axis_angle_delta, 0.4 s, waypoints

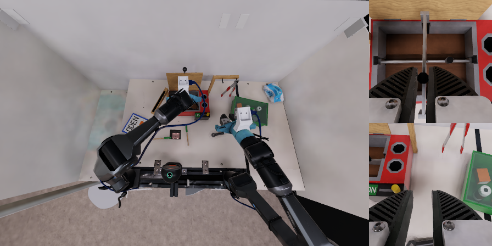R 301 -231 180, 74 6 -67, 9 -100 1, 21. L 412 -16 141, 50 -3 -86, 2 -100 4, 12. Camera 115 -16 691, 28 -1 -96, 2 -100 1

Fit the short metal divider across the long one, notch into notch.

right position: -0.7 -0.7 0.9; rotation: 0.44 -0.90 0.08 1.5; gripper: 2.1
left position: 0.6 -0.3 -0.9; rotation: 0.56 0.12 0.82 1.2; gripper: 0.0
